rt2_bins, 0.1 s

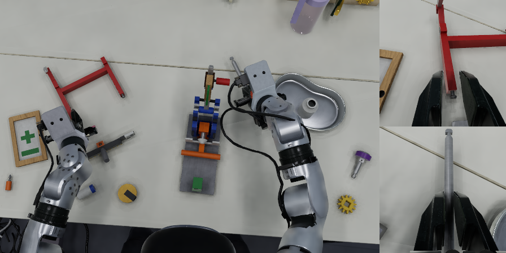R 432 -113 41, 64 31 -70, 43 -90 0, 10. L 352 291 36, 80 33 -49, 42 -90 8, 18. Camera 68 2 925, 29 1 -96, 5 -100 0

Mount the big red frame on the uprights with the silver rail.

0 128 128 128 128 128 128 255 129 129 126 130 129 132 199
